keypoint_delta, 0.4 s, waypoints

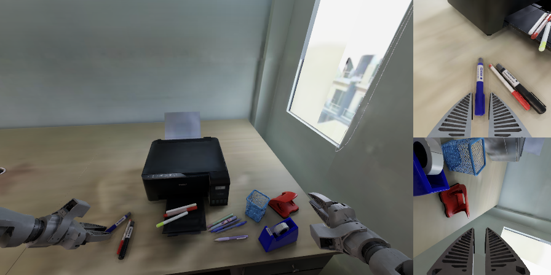R 396 510 415, 6 38 92, -22 -90 38, 24. L -393 652 371, 30 84 45, 84 -1 -54, 35. Base. Camera 675, 0 51 86, 100 0 0

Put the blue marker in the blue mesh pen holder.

R500500500501504498499496502 L499503501496500504504499499 B500500500
